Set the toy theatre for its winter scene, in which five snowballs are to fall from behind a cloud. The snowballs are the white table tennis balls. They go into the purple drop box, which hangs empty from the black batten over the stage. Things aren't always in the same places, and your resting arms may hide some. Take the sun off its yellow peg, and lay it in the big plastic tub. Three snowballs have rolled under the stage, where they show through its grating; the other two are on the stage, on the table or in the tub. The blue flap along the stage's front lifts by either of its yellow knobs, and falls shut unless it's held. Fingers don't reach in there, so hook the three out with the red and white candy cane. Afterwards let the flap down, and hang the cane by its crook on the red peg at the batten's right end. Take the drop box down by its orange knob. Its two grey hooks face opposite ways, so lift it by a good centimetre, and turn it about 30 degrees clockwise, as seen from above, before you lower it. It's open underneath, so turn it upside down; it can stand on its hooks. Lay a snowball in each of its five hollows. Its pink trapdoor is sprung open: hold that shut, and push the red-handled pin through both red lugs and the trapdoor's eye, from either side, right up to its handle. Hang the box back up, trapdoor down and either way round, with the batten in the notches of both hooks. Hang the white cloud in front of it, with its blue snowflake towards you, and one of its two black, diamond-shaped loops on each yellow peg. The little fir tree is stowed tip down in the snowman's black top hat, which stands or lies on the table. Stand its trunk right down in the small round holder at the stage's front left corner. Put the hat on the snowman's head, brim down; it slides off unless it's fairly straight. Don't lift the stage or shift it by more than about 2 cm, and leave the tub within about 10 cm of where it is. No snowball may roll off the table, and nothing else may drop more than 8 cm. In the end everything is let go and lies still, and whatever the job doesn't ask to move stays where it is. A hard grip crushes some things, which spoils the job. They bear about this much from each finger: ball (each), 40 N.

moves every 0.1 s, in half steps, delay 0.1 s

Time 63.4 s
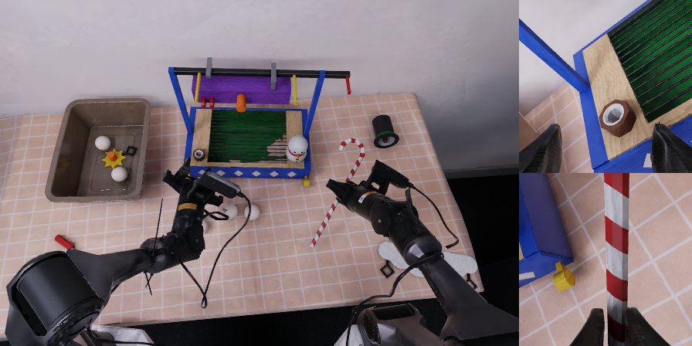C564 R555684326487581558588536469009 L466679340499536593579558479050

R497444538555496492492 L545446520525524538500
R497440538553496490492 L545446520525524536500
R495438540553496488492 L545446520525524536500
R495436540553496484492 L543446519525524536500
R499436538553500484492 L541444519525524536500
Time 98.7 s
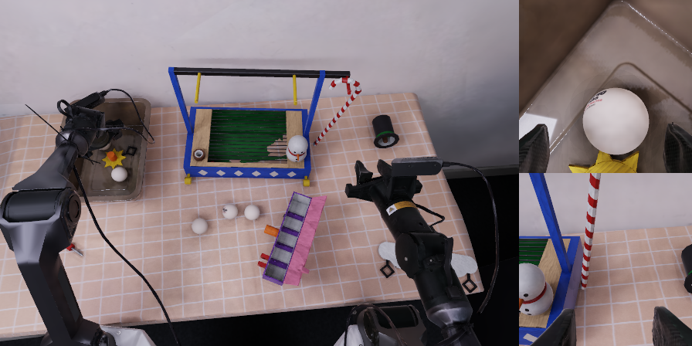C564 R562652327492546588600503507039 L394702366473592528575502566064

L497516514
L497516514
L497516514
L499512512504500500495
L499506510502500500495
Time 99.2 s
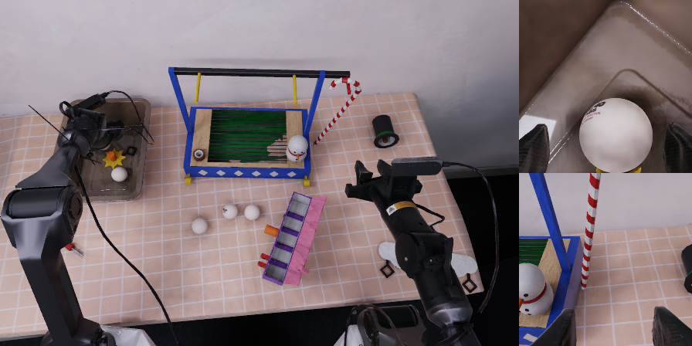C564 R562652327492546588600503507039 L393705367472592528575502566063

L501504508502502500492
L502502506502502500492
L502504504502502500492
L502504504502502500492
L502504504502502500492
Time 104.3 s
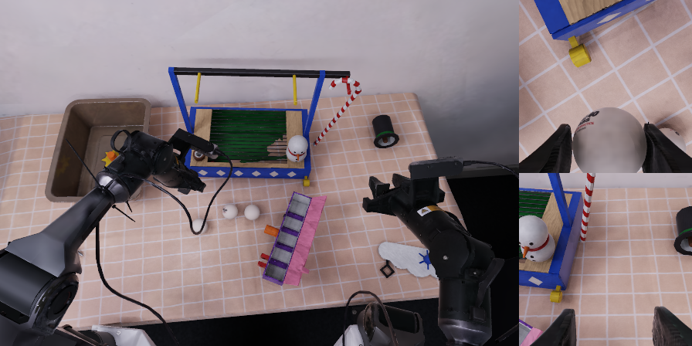C564 R566647316489562577599501514039 L458680327504598518590504456039

L553494466502530496500
L559494463502534496500
L565492461502536494500
L553492470502530494500
L557490466502532494500
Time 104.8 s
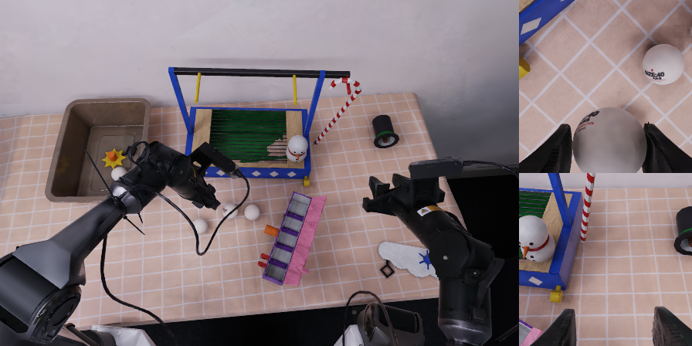C564 R566647316489562577599501514039 L470680320510598515577502436039

L565490461502536494500
L555490468504530494500
L559490465505534492500
L567490463505536492500
L555490470504530494500
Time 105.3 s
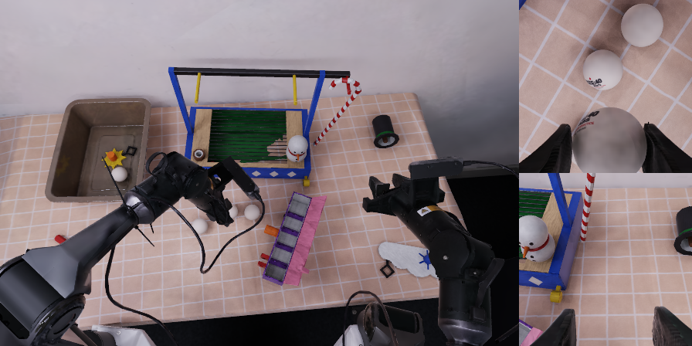C564 R566647316489562577599501514039 L481680313515598512561500421039

L561490467503532492500
L569490465503536492500
L558490473505532492500
L563492467505532492500
L569492463505536490500
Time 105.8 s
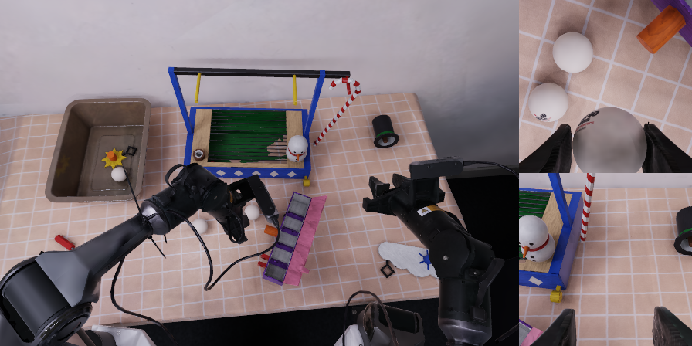C564 R566647316489562577599501514039 L492679306520598508541499409039

L561492471505530492500
L565492467505532490500
L571490464505534490500
L563490469503530490500
L565492467505532490500
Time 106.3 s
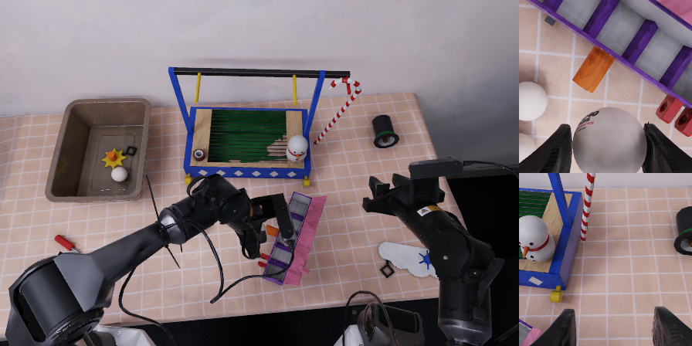C564 R566647316489562577599501514039 L502679299525597505521499402039

L563496467505530490500
L559496469505528490500
L546508478503520490500
L533518487503512492500
L527524494502508494500
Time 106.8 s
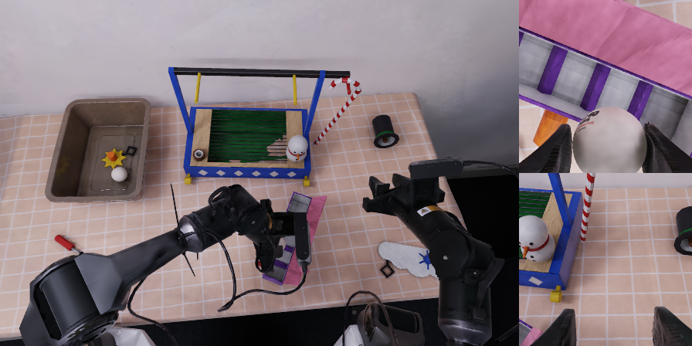C564 R566647316489562577599501514039 L513680293529596500501500400039

L519526493502506496500
L515524491500506496500
L511516493
L508514495
L506514496
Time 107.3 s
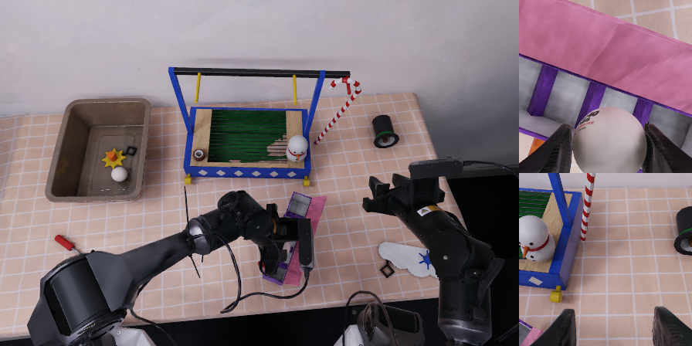C564 R566647316489562577599501514039 L516685292532595500497501400039

L504518496
L504520496
L504514496
L504508496
L502506498
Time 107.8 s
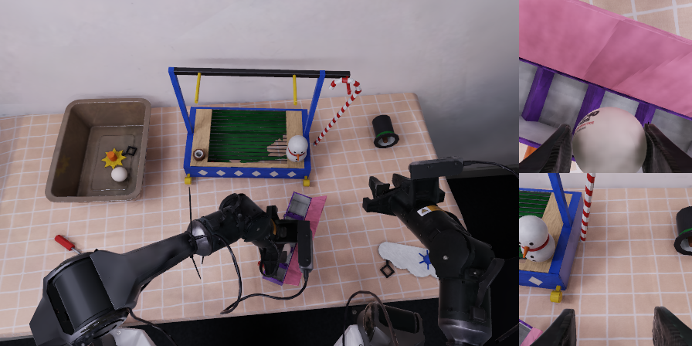C564 R566647316489562577599501514039 L517688292532595500497501400039

L502504498500500500514
L502504498500500500514
L502502498500500500508
hold
hold
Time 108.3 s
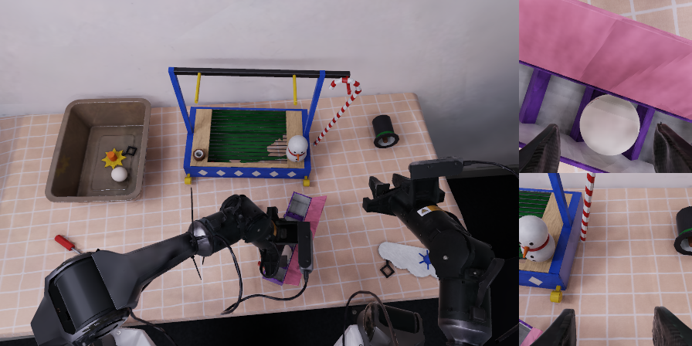C564 R566647316489562577599501514039 L517689291532595500496501400052

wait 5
L498460500
L494422502
L476404522500494502512
L458398545500486504512
L445444562499480508506
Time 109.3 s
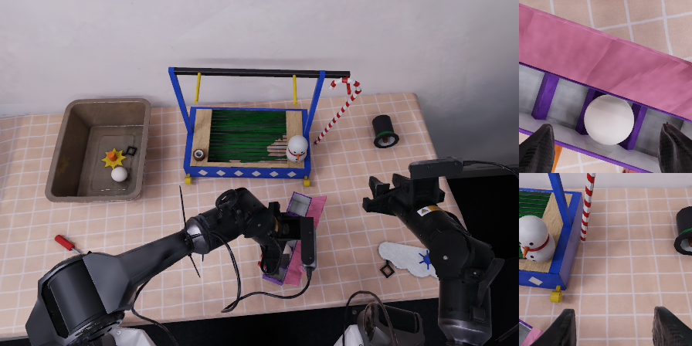C564 R566647316489562577599501514039 L517679292532595499497500400061

L440484571501476510500
L442512572501476510500
L455514557499482508500
L458530553499484508500
L458542553497484508500
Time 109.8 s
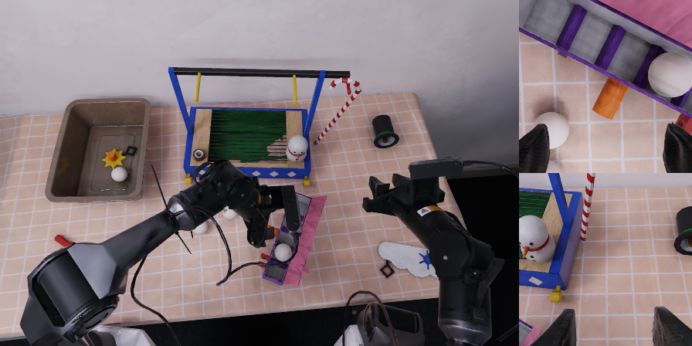C564 R566647316489562577599501514039 L507677305528596504510501401064

L455550557499482508500
L462544549500486506500
L469542540502488504500
L476540530502492504500
L480538526500492504500
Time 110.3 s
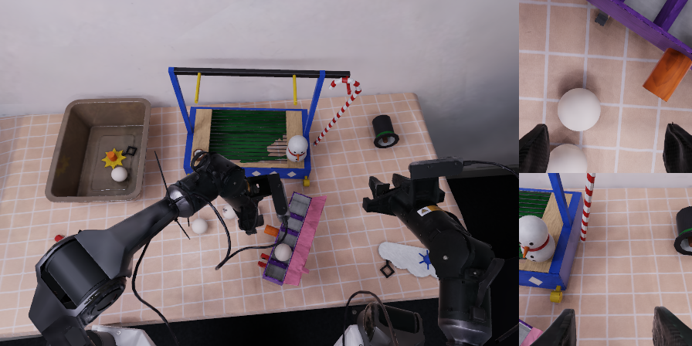C564 R566647316489562577599501514039 L500685313524597505520500402064

L482534523500494504500
L482528521500494502500
L485522517
L487518515
L489518513502496502500
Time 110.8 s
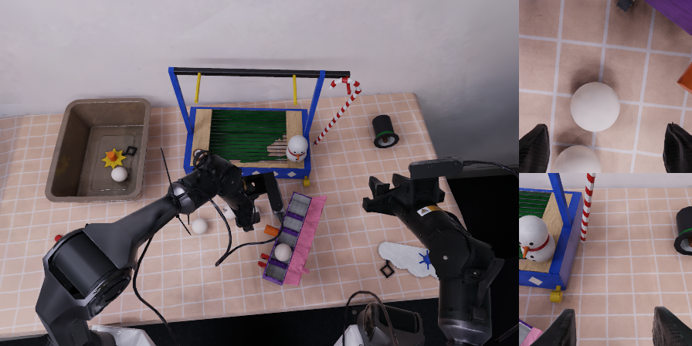C564 R566647316489562577599501514039 L498691316522597506524501403064

L489518513
L487518513
L487514511
L489508509
L492504505
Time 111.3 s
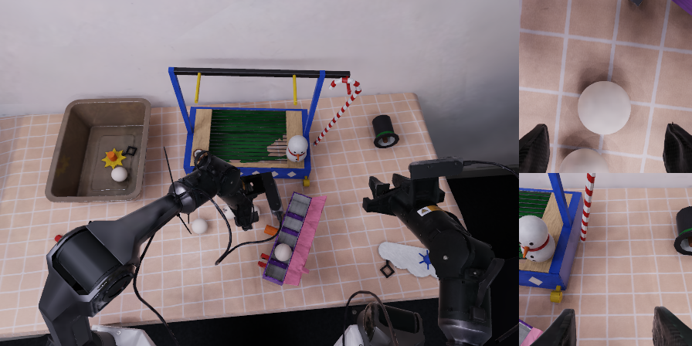C564 R566647316489562577599501514039 L497694318522597507525501403064

L492502505
L492502505
L492502505
L494502504
L496502502
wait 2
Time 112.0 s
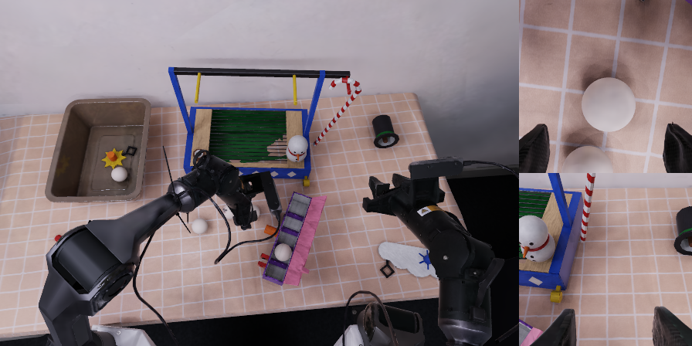C564 R566647316489562577599501514039 L496695318521597507525501403064

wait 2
L506518502
L508534503
L510540501
L510536499
L512528499
L512522499
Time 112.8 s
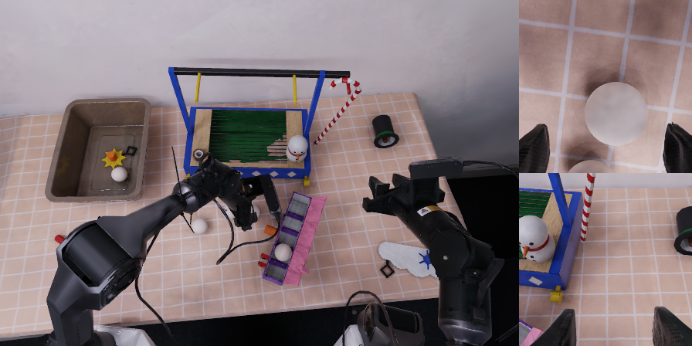C564 R566647316489562577599501514039 L496701320520598507526502403064

L512518497
L512516495
L514516495
L515516493
L515514493
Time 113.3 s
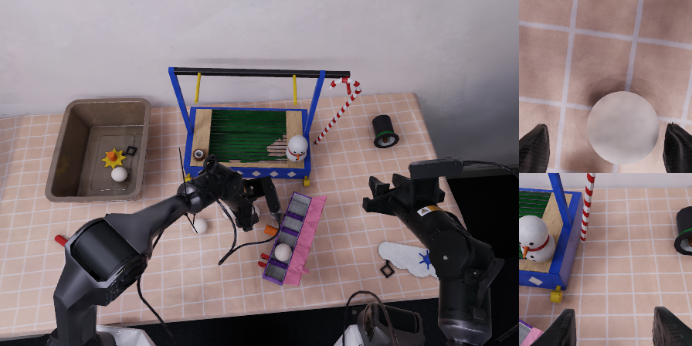C564 R566647316489562577599501514039 L497705321520598508526502403064

L513508493498500498495
L511502493498500498495
L509500493498500498492
L509498493498500498492
L509498493498500498492
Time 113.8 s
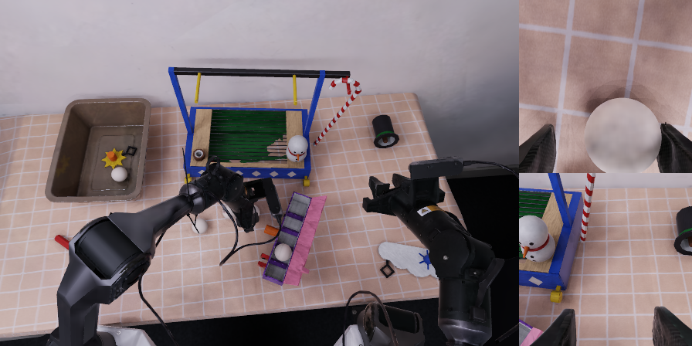C564 R566647316489562577599501514039 L497707320520598508526502403055

L508498495498500498492
L504498496498500500492
L502500498500500500492
L502500500500500500492
L500498500500500500492
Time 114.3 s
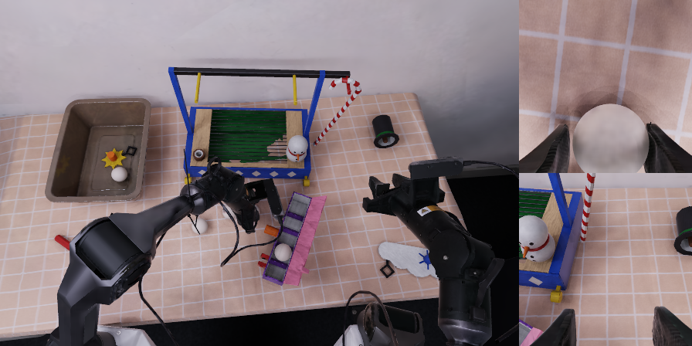C564 R566647316489562577599501514039 L498707320521598507526501403041

L500498502500500500492
L500500502500500500495
L500500500500500500495
L500498500500500500506
hold
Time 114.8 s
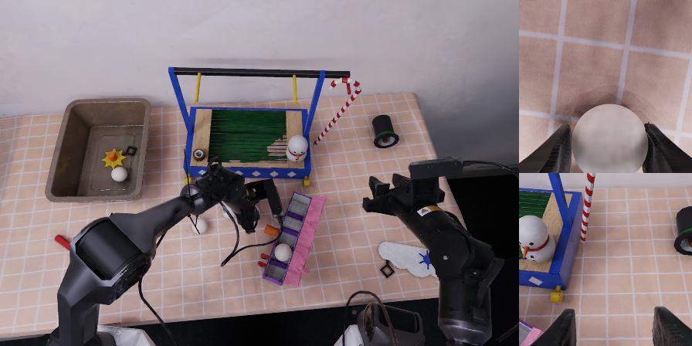C564 R566647316489562577599501514039 L498707320521598507526501403039

hold
hold
L498462498
L496426496
L502390474500506498500
L509370457502512496500
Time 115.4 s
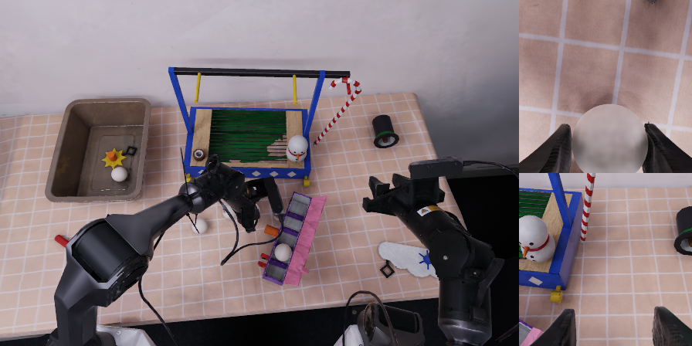C564 R566647316489562577599501514039 L499701319521598506525500403039

L522378428502520494500
L530392406500524494500
L532424402500526494500
L529448408500524494500
L529466414500522494500
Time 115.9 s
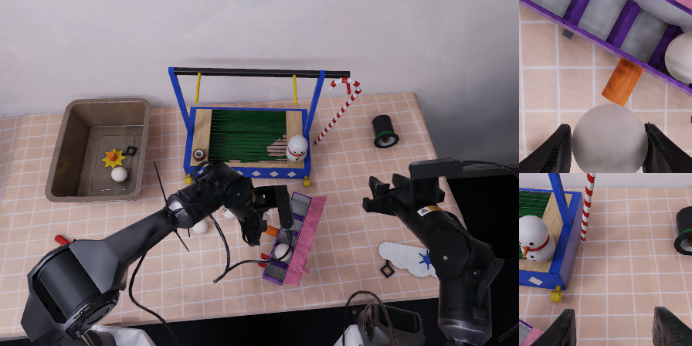C564 R566647316489562577599501514039 L505680304526596504511501401039

L515482437498514496500
L515498437498516496500
L518508431500518494500
L524512428500520494500
L523506444503514492500
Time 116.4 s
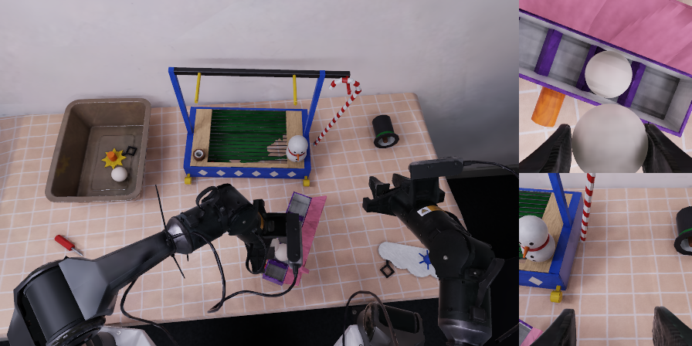C564 R566647316489562577599501514039 L509679290529596499498500400039

L517516463502510494500
L510524479502506494500
L507528485502504496500
L507526487
L507522489500502496500
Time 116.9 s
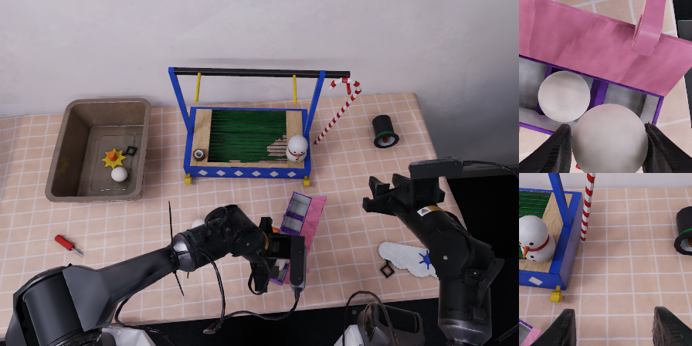C564 R566647316489562577599501514039 L512683283531595498491501400039

L505518492
L502520496
L500522498
L500524498
L500524498
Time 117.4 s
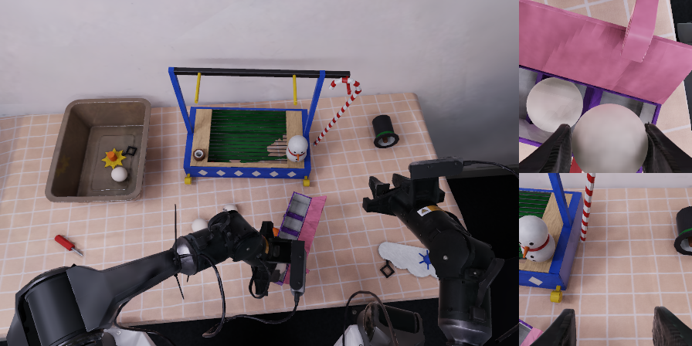C564 R566647316489562577599501514039 L513686282532595498490501400039

L500520498
L500514498
L500510498
L500508498500500500514
L498506498500500500514
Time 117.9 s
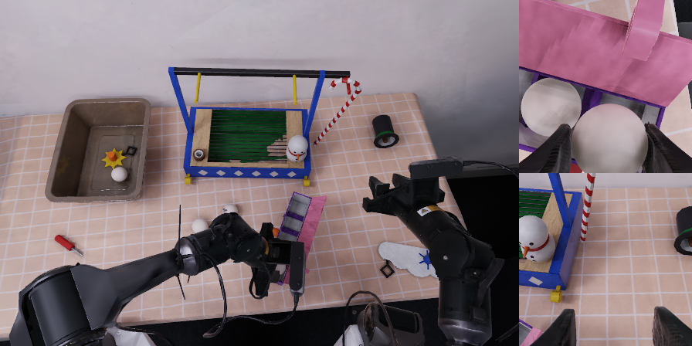C564 R566647316489562577599501514039 L513688282532595498490501400042

L498506498500500500508
L498506498
L500504498
hold
hold
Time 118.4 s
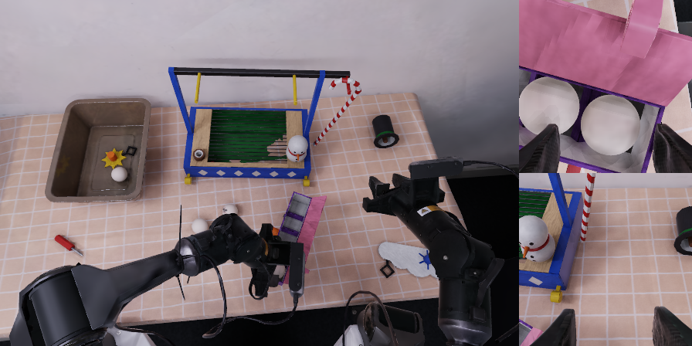C564 R566647316489562577599501514039 L513688282532595498490501400052

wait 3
L496464500
L494428502
L478410520502494502512
L461404541502488504512
L449448558502480506506
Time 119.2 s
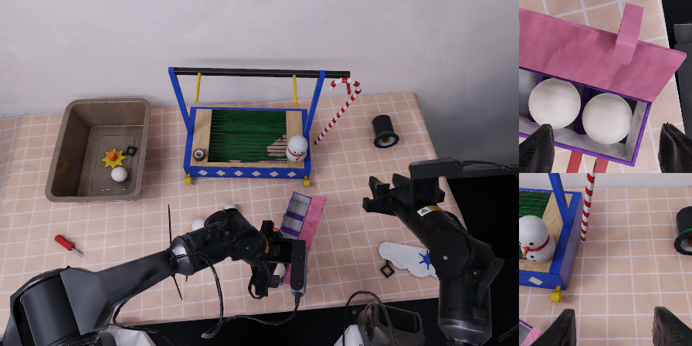C564 R566647316489562577599501514039 L513682281532595497489500401059

L445490566502478506500
L444520568502476506500
L456520551502482504500
L458522553502482504500
L455526559502482504500
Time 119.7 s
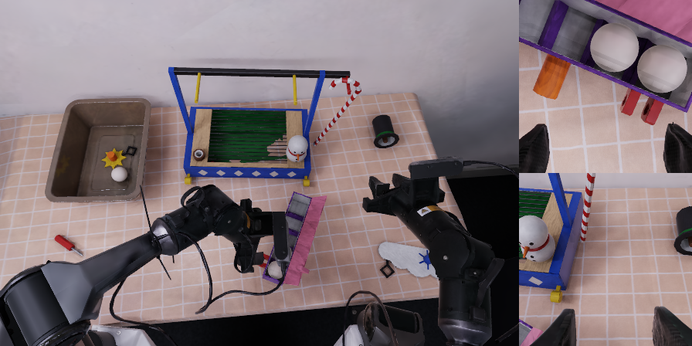C564 R566647316489562577599501514039 L502679293529596501504500400064

L449534566502478506500
L460530553502484504500
L460530553502484504500
L455532559502482506500
L451536562502480506500
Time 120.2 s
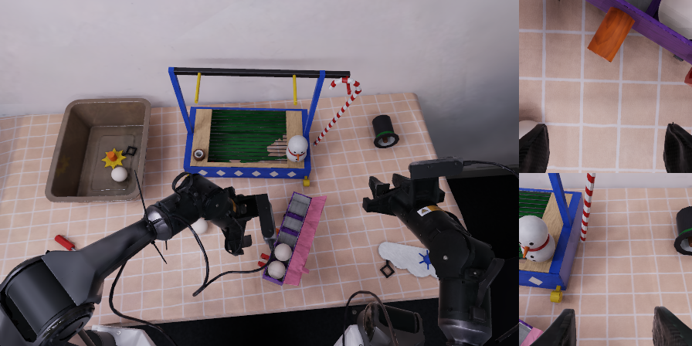C564 R566647316489562577599501514039 L495685303526596504517500401064

L458530553502484506500
L462524545502486504500
L467520539502488504500
L467520537502488504500
L471518532502490504500
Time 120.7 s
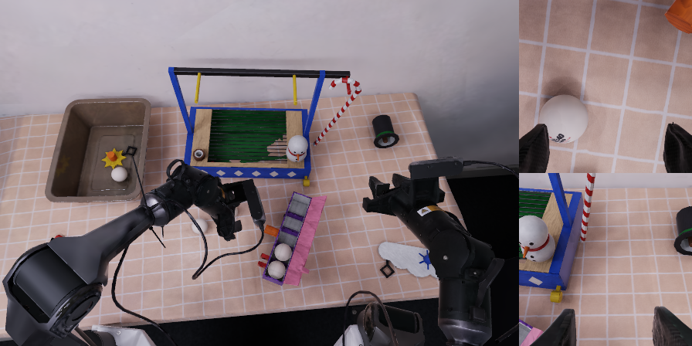C564 R566647316489562577599501514039 L488691312523597507528500404064

L476514528502492504500
L478512522500492504500
L480510520500494502500
L482506521502494502500
L484506523502494502500
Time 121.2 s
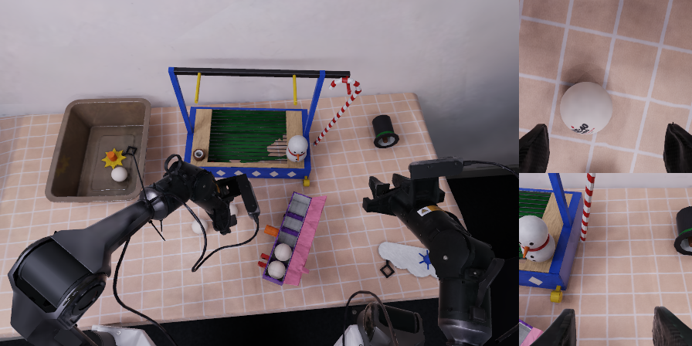C564 R566647316489562577599501514039 L484694315521597507532500405064

L484506521502494502500
L486504519
L491498515
L493496513
L493496511
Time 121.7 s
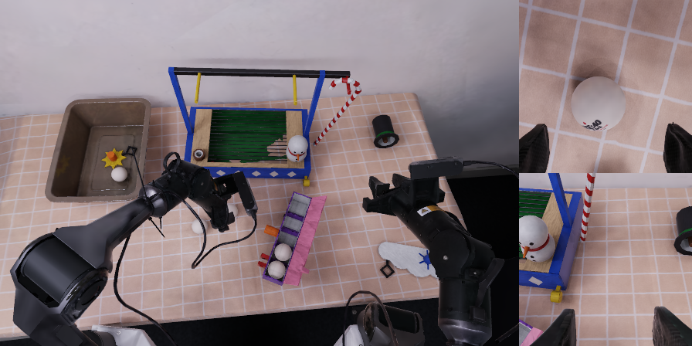C564 R566647316489562577599501514039 L482695317521598507534500406064

L493496511
L495496512
L495496510
L499496508
L500496504
hold
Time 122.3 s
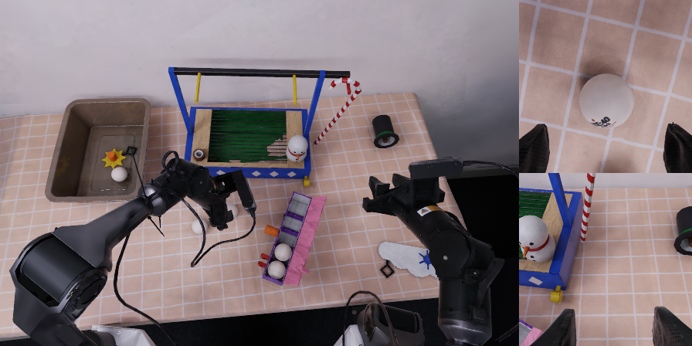C564 R566647316489562577599501514039 L482695318520598509534501406064

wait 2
L506518502
L510534505
L512540505
L510538501
L508534497
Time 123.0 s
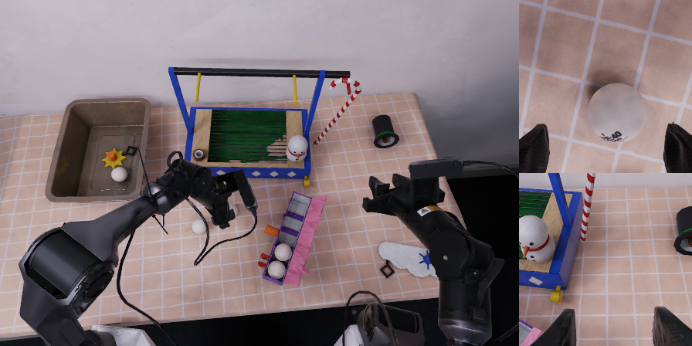C564 R566647316489562577599501514039 L482699320520597510535502407064

L509530493
L509528489
L509526487
L507526487
L507526487
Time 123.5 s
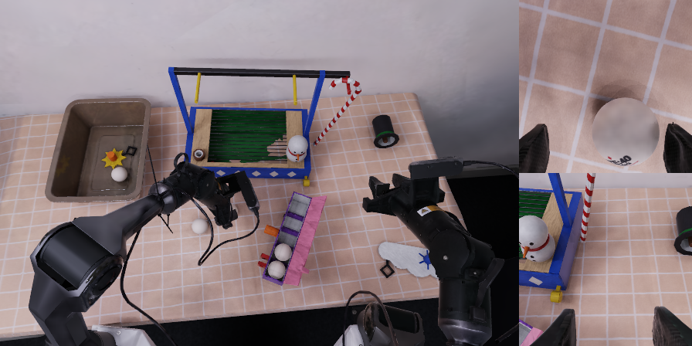C564 R566647316489562577599501514039 L483703322520597511536503407064

L505524486
L505518486496502500495
L503514486496502500495
L503510486496502500492
L501510486496502500492
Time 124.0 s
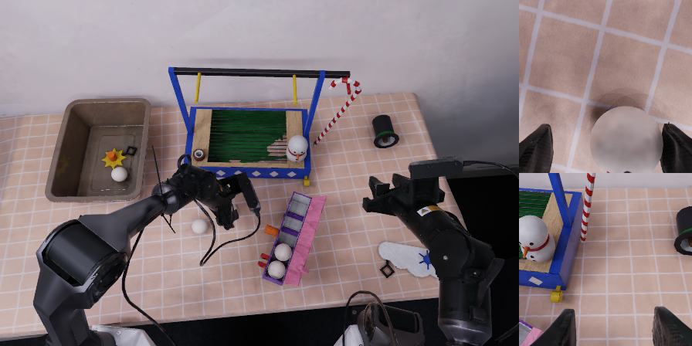C564 R566647316489562577599501514039 L484706322520597511537502407060

L501510486496502500492
L501510486496502502492
L501508488498502502492
L501504492498502500492
L500502496500502500492
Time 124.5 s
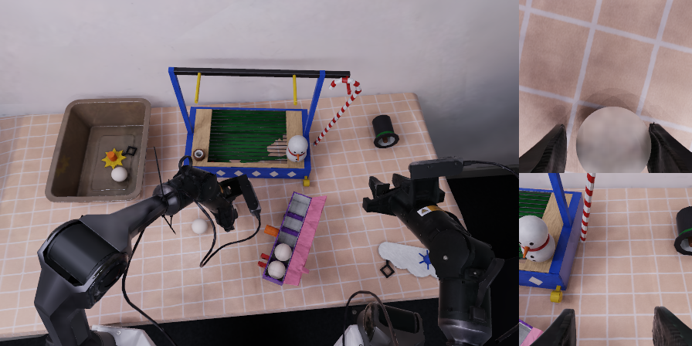C564 R566647316489562577599501514039 L484707320520598509536501407043

L500500498500502500492
L500498500500500500492
L500498500500500500495
L500498500500500500495
L500500500500500500506
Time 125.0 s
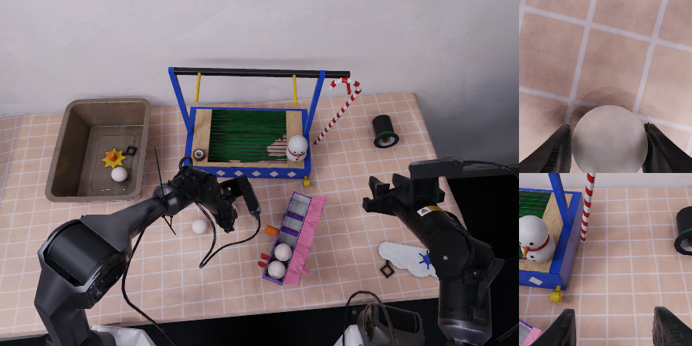C564 R566647316489562577599501514039 L484707320520598509535501406039

hold
hold
hold
L498464500
L498430498
L527400490503506490500
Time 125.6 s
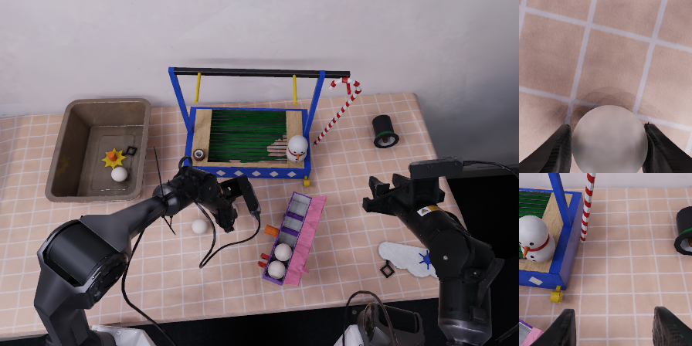C564 R566647316489562577599501514039 L484705320520598509535501406039

L555384486505512482500
L576406482506516476500
L586430479506518472500
L586450479506518472500
L586454479506518472500
